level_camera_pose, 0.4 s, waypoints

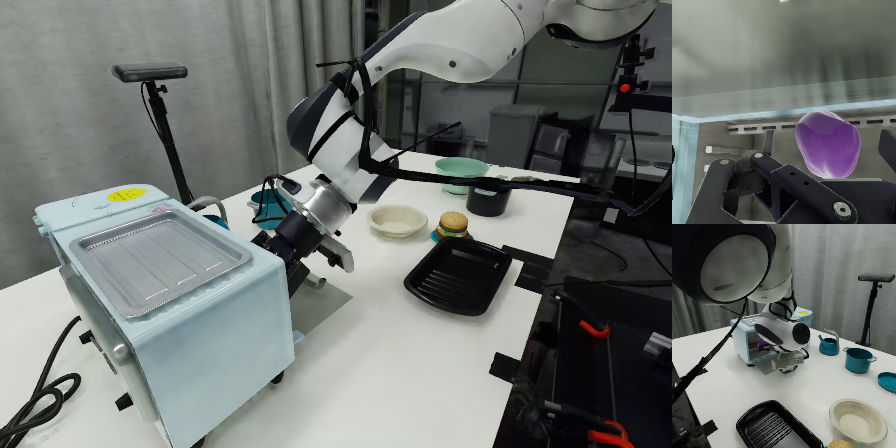R -163 356 430, -67 54 -50, 59 -2 -81, 88. Camera 431, -1 46 89, 100 3 0
R459589358433554450559498419088

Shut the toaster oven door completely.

R482584368438559449564501423088
